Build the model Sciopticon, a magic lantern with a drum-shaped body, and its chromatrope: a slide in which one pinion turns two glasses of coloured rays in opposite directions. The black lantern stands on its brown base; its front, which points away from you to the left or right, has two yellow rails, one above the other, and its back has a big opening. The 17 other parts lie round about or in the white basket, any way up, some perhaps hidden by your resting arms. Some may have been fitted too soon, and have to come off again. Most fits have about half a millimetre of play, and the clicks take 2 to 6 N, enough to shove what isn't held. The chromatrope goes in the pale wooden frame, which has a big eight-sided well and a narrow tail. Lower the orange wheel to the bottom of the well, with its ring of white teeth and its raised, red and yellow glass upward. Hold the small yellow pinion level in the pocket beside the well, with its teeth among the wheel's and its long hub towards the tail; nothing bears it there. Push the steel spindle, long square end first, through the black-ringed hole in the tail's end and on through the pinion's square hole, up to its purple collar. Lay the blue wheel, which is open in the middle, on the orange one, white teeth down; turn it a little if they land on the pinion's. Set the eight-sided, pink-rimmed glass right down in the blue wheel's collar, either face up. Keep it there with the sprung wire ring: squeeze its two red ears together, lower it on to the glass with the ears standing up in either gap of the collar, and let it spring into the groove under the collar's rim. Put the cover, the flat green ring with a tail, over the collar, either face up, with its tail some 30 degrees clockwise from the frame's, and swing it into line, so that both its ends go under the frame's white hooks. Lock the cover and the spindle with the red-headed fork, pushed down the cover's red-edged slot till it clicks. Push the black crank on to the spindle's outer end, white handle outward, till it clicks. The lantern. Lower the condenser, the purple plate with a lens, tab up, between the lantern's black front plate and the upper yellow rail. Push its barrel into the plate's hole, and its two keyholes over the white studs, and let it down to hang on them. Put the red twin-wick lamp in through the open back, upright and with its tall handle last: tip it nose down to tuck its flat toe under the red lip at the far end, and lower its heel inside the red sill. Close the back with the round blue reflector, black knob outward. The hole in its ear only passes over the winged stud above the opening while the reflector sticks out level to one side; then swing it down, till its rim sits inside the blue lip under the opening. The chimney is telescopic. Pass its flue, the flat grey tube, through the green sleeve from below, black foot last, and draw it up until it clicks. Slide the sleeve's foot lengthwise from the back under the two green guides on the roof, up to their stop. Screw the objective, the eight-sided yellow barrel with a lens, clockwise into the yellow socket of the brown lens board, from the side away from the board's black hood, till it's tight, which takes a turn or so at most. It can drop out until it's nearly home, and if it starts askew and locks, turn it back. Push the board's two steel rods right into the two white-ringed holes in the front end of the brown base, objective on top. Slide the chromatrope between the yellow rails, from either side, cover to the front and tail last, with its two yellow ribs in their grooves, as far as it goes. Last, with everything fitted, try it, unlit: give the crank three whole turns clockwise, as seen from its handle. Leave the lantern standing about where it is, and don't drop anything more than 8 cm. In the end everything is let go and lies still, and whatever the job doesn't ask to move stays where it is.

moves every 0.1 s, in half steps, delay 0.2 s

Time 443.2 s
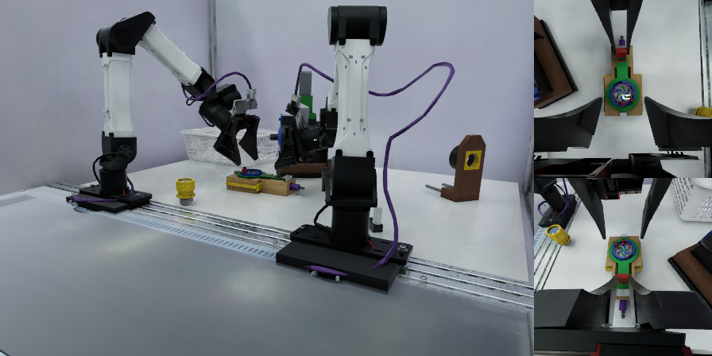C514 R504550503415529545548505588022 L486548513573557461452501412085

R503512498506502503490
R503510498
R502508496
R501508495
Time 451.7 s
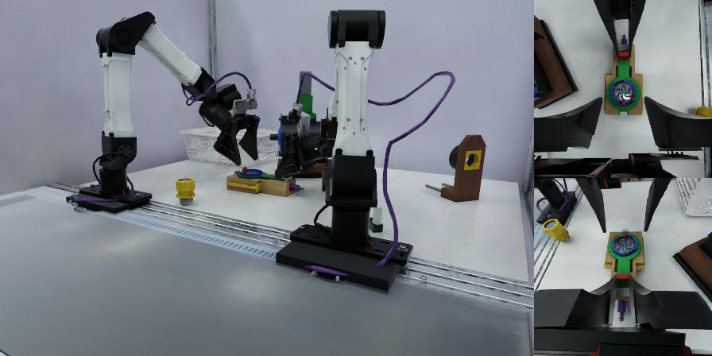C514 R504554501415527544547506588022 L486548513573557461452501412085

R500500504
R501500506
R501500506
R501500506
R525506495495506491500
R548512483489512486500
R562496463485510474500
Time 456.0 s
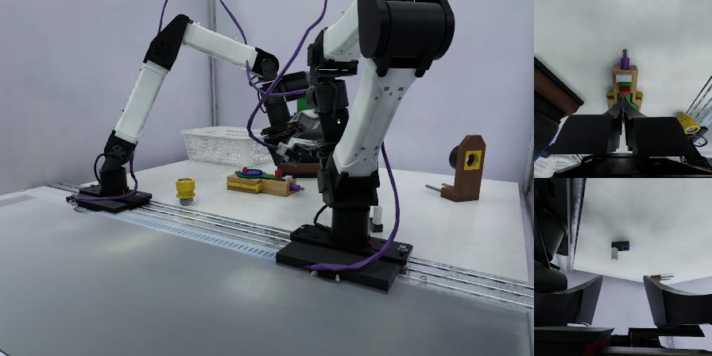C514 R546545434521598502497499600083 L507550501530594485451502413000

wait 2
R509506507497498499500 L503502498
R521512511498494497500 L504506495498500497500
R528518516498492497500 L504510495
R535522516500490496500 L504514495
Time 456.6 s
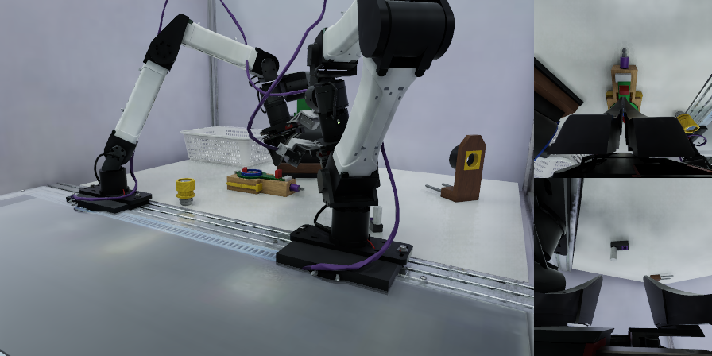C514 R547545435522597502496499600083 L506550501530594485451502413000

R534524515500488496500 L510510497499500494500
R530528512500488496500 L515508498500500493500
R527530507501490497500 L515508498500500493500
R525534504501492497500 L512508497500502493500
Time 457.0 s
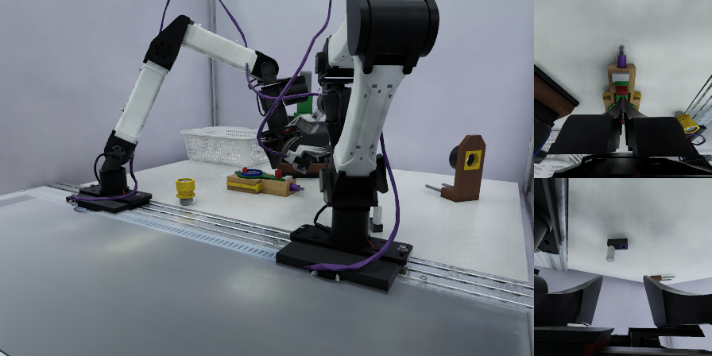C514 R552548436524597502495500600083 L505553501528595484451500413000

R520534502502492499500 L507514496499502498500
R514536504502492499500 L502518496500502500500
R506532503503494501500 L501518497499502503500
R500530504504496500500 L498520497
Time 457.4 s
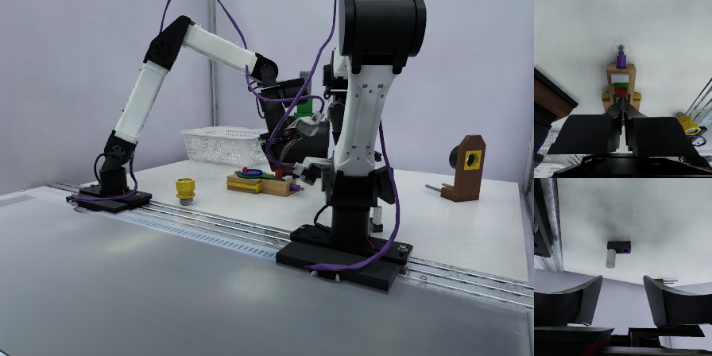C514 R555553435525597501494501600083 L504554501528595484451500413000

R498526504 L498522497500502504500
R498516504 L498518497
R497514502 L501516497
R495514503 L500516496499502503500
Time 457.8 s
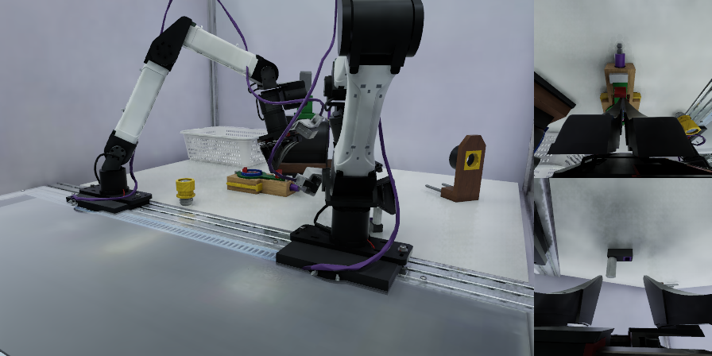C514 R555559434525597501492501600083 L503555500526595484451499413000

R495518499 L497518495
R494518497 L497518495498502504500
R496516498 L497516495
R497510499 L500514496
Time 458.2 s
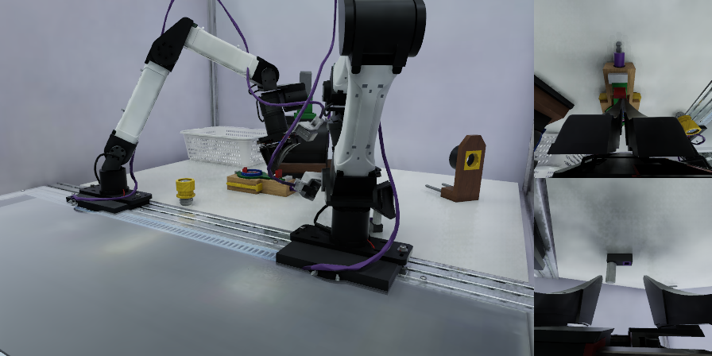C514 R555561434525597502491500600083 L503557500524596484451498413000

R500506500 L502510496
L502510496
L502508496
L502508496
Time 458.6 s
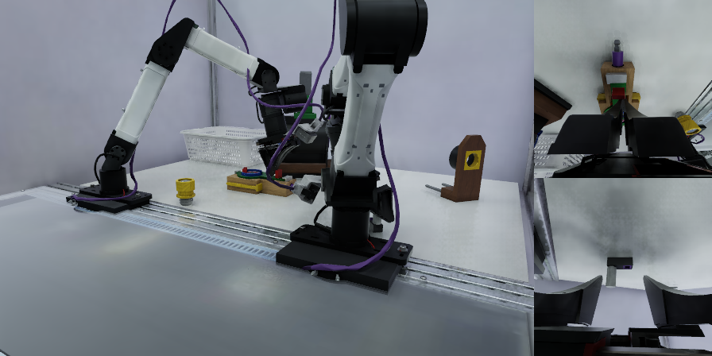C514 R554562434525597503491499600083 L502557500523596484451497413000

R500502496 L502508496
R500502496 L503506498
L505504497
L505504497
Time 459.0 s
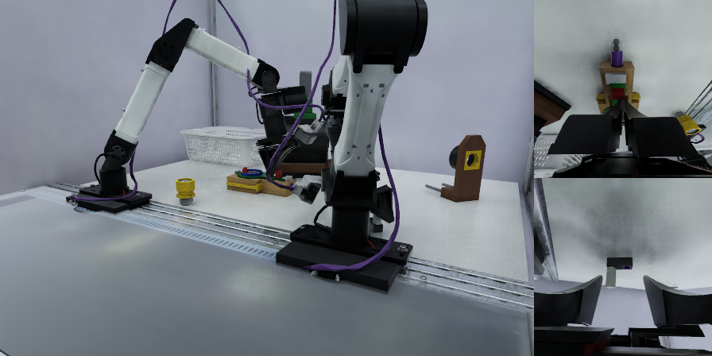C514 R554562434525597503492499600083 L502558500523596484451497413000

L505504497
L505504497
L505504497
L505504497
L505504497
L505504497
L505504497
L505504497
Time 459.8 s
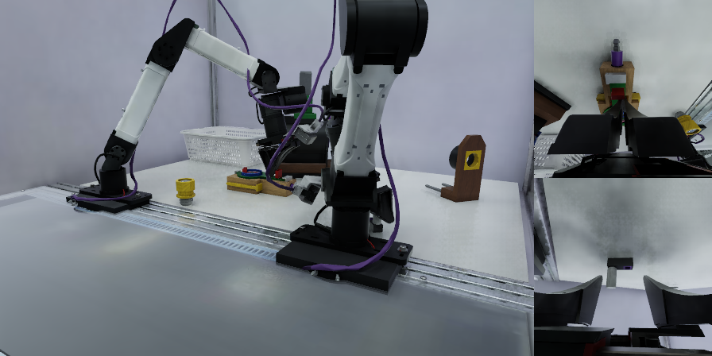C514 R554562434525597503492499600083 L502558500523596484451497413000

R489504497498500501490 L502486503500500500514
R480508493498502501490 L499472510500500500513
R480508493498502501492 L499470510500500500512
R485516490 L501464521502500492515
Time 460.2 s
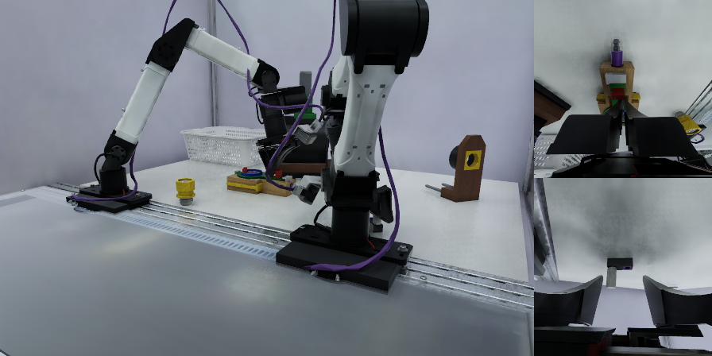C514 R553562434525597503491499600077 L502558500522596483451496413006

R489520490497508499500 L500454523499500487514
R492526491497506499500 L501456525497500479525
R496526498 L504458530497498472516
R499522503 L502460527498498469511
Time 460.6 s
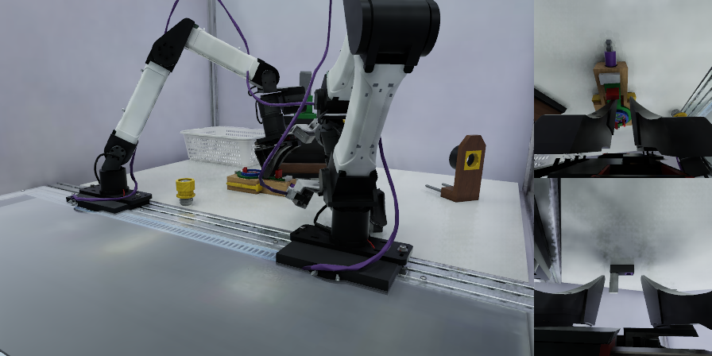C514 R551565433525597502491501600073 L501557498522595479450492414028

R500518507 L504462526500498472500
R501510509 L505464525497498467516
R501504509 L504466526493498460516
R500502507 L505468527491498454526
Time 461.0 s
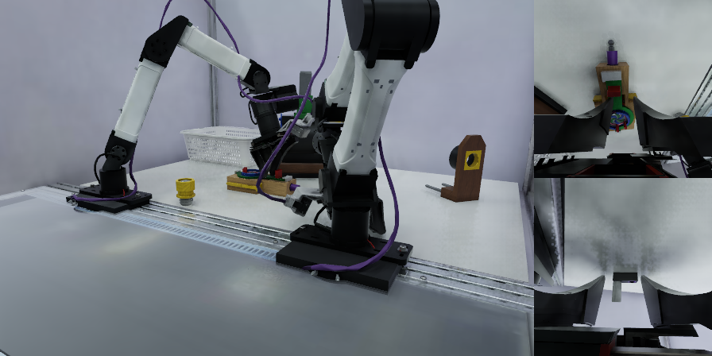C514 R550568432525597501493501600073 L500557499530592475449493414041

R500502504 L508470533492496451517
R500502504 L510472533492496451526
L514466527490498448516
L516464523495498461511
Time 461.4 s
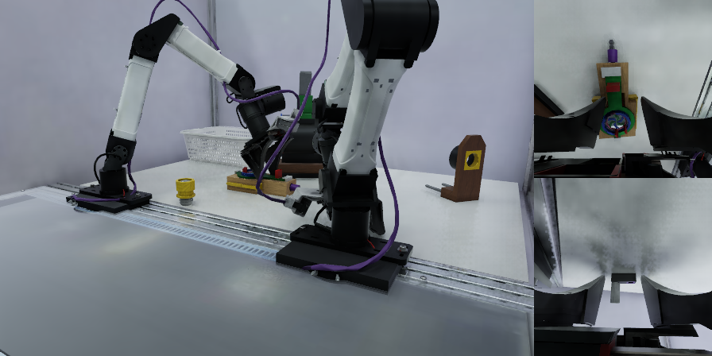C514 R550568432525597502493500600073 L499557500546582467449494414073

L515466521500498472500
L519456517504498479500
L513458513504498486500
L506460515503498489500
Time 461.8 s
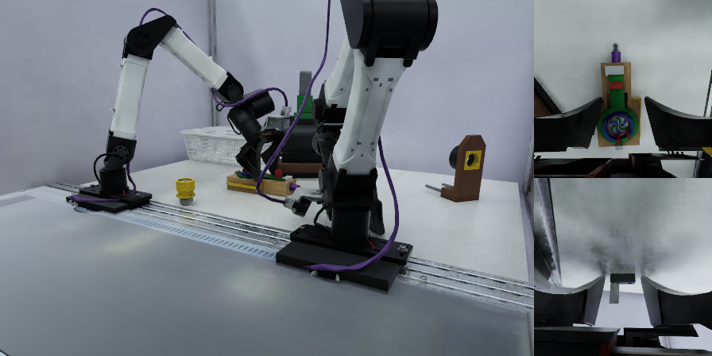C514 R550569433525597502493500600073 L499558501557574463449497414086

L505460513504496491500
L505462513504496491500
L504466511505498492500
L504482507
